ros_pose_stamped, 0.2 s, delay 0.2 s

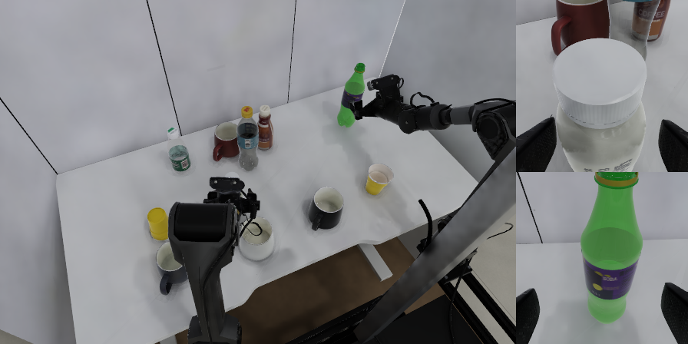R 444 -327 176, 89 -4 -46, -3 -100 3, 89. L 350 135 85, 76 -38 -52, -44 -90 0, 75. Camera -176 293 921, 54 -24 -81, -40 -92 0
right_pose: {position: {x: 0.4442, y: -0.3271, z: 0.1756}, orientation: {x: 0.855, y: -0.002, z: 0.518, w: 0.021}}
right_gripper: {position: 0.0893}
left_pose: {position: {x: 0.3498, y: 0.1346, z: 0.0847}, orientation: {x: 0.850, y: -0.196, z: 0.476, w: 0.112}}
left_gripper: {position: 0.0753}

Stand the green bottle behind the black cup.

right_pose: {position: {x: 0.4555, y: -0.3383, z: 0.1704}, orientation: {x: 0.851, y: -0.029, z: 0.523, w: 0.017}}
right_gripper: {position: 0.0897}
left_pose: {position: {x: 0.3496, y: 0.1347, z: 0.0844}, orientation: {x: 0.851, y: -0.196, z: 0.475, w: 0.112}}
left_gripper: {position: 0.0763}
